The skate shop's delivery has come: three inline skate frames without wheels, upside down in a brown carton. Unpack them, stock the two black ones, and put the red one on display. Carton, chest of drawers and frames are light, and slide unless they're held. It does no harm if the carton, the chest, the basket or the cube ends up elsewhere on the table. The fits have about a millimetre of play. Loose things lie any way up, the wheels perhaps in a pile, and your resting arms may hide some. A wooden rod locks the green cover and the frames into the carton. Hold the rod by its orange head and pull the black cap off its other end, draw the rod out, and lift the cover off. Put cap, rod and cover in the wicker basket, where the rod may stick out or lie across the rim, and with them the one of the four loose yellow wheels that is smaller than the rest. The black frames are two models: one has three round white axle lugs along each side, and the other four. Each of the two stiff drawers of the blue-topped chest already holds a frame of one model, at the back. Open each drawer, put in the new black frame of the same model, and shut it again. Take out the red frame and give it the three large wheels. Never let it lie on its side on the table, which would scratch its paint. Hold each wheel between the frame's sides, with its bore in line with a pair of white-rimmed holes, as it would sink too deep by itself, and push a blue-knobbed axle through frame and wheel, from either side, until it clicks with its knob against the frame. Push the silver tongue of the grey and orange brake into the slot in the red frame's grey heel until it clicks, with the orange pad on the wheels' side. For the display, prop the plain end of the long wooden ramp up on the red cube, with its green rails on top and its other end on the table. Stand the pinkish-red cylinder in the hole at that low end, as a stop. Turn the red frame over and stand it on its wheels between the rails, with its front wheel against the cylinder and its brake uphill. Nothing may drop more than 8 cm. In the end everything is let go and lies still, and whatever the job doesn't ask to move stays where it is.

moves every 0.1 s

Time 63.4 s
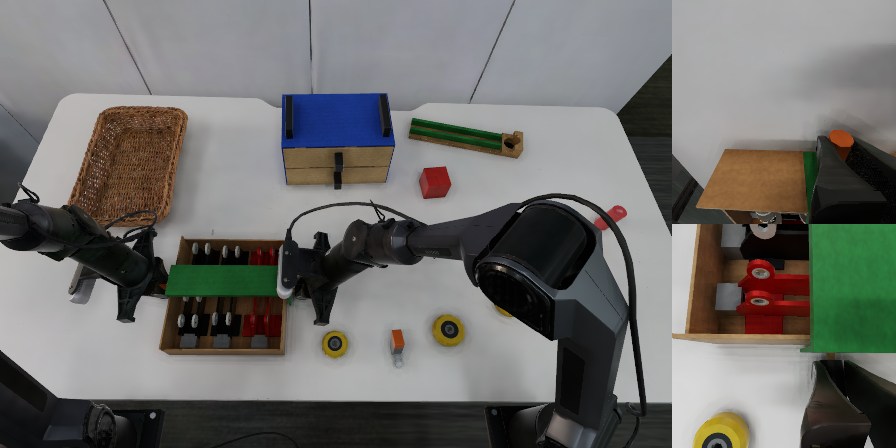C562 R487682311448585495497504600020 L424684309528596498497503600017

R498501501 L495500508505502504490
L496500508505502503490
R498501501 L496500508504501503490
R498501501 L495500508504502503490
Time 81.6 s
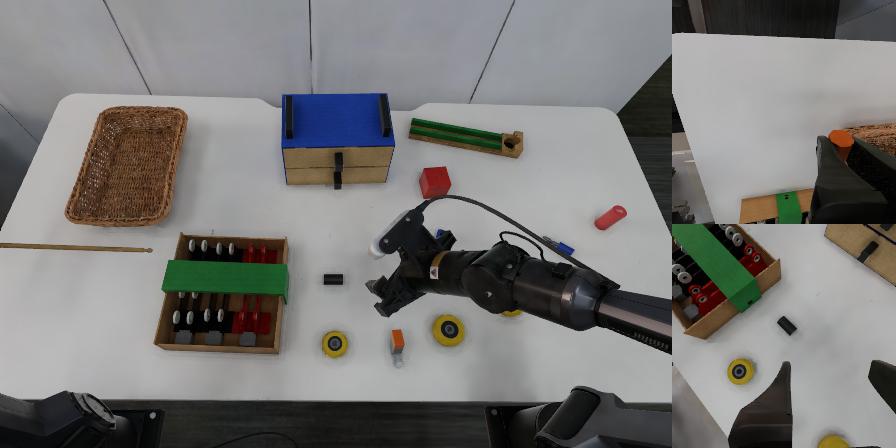C562 R527653311455581538571507570076 L360648315503597522492478597017

R579489495497532497500 L527504527506481492490
R579490494497532497500 L530511531505478490490
R578490493496532497500 L531513532505477489490
R562494493496525497500 L531516531504477488490
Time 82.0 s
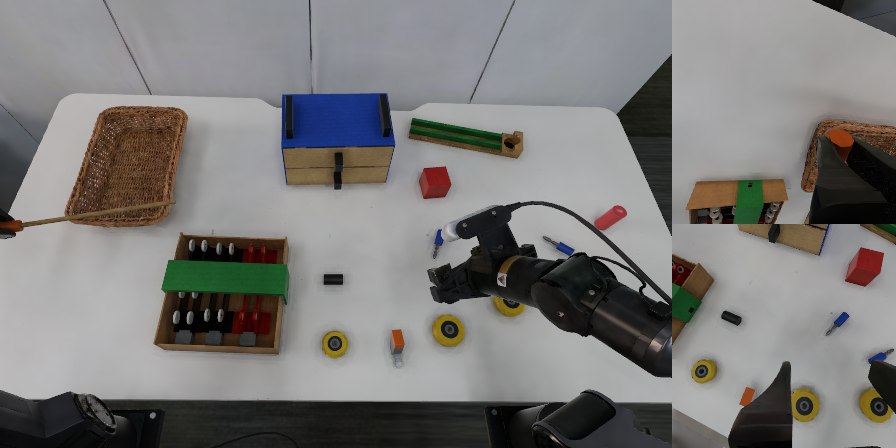C562 R553647312473582550592506539076 L370652324506596528469475592017

R547496493497518498500 L530516531504477488490
R525501495498510499500 L530516530504477488490
R511503496498504499500 L530516530504477488490
R502504496 L530516531504477488490
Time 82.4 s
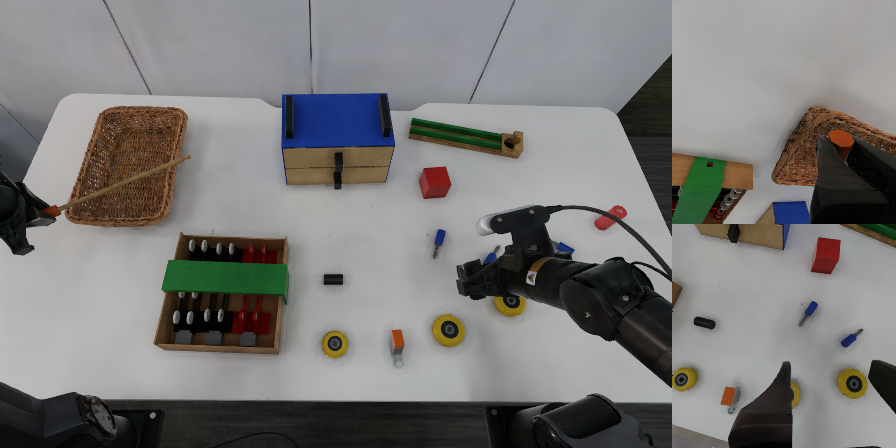C562 R562646311481583553596505527076 L379658333510594533445478580017

R500504497 L530516531504477488490
R500504497 L531516531504477488490
R500503498 L531516530504477488490
R500503498 L531516530504476487490
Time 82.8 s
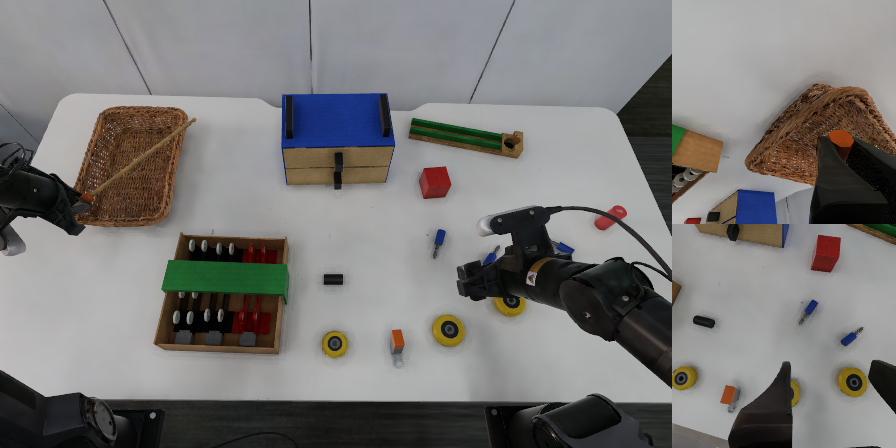C562 R562646311481583552596505527076 L389664343512591539425483564017

R500503498 L530516530504476487490
R500503498 L530516529503477487490
R500502499 L530516529503477488490
L530516529503477488490
